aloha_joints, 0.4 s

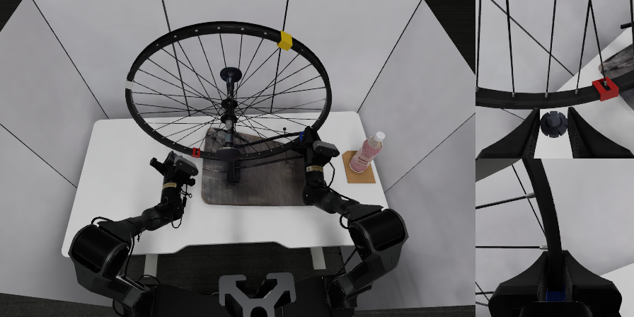R joints 19 99 -40 26 -62 6, 450 -245 274, 99 -7 9, -3 -93 -37, 13. L joints -31 93 -36 -45 -48 73, 411 203 202, 96 4 -26, -16 -70 -70, 28. Camera -81 11 1035, 50 -2 -87, -4 -100 0
[-0.535, 1.623, -0.623, -0.792, -0.834, 1.272, 0.28, 0.339, 1.721, -0.690, 0.461, -1.085, 0.101, 0.13]

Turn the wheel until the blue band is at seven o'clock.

[-0.535, 1.623, -0.623, -0.792, -0.834, 1.272, 0.00, 0.342, 1.725, -0.684, 0.458, -1.093, 0.107, 0.08]
